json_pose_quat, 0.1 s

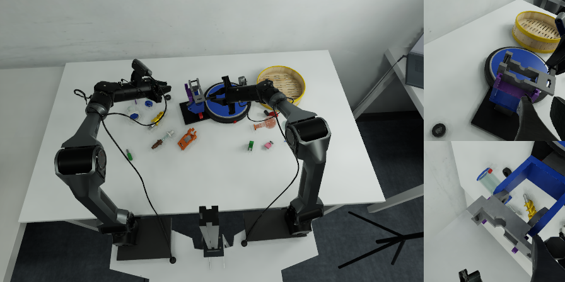R 454 -34 149, 33 81 -49, -68 -16 -72, 16. L 448 138 233, 47 -75 -47, -80 -58 13, 20. Camera -144 -4 924, 46 -1 -89, -6 -100 -1
{"right": {"position": [0.454, -0.034, 0.149], "rotation": [0.501, -0.761, 0.408, 0.054], "gripper": 0.016}, "left": {"position": [0.448, 0.138, 0.233], "rotation": [0.284, 0.778, -0.359, 0.431], "gripper": 0.020}}

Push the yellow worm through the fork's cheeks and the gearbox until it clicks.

{"right": {"position": [0.454, -0.035, 0.142], "rotation": [0.499, -0.760, 0.412, 0.055], "gripper": 0.000}}
